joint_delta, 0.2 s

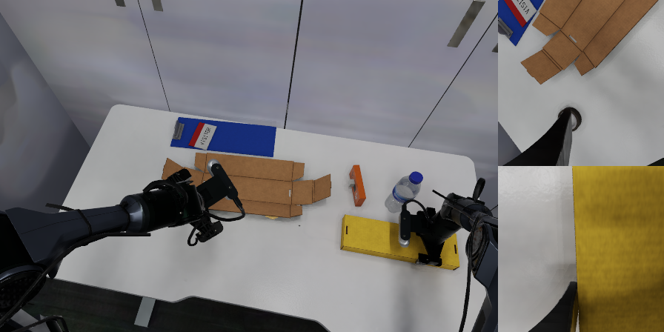R joints -13 146 -91 1 37 -103, 421 -402 26, 0 -1 -100, 100 0 0, 91. L joints -38 98 -55 35 41 -17, 325 163 238, 39 13 -91, -63 -69 -36, 99. Camera 17 -16 958, 51 10 -85, 19 -98 0

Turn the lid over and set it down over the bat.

R500500501502494498509 L489561495623483475501
